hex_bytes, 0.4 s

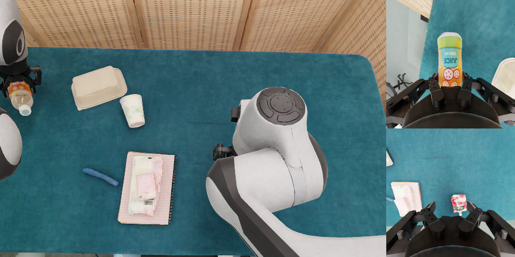R 130 682 178, 0 100 0, 100 0 -7, 85. L -530 768 422, -28 92 -27, 84 37 40, 56. Camera 865, 1 93 37, 100 -1 0

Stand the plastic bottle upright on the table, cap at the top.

871A5675F7FE8158A30118007B87B98E077A96CCE4
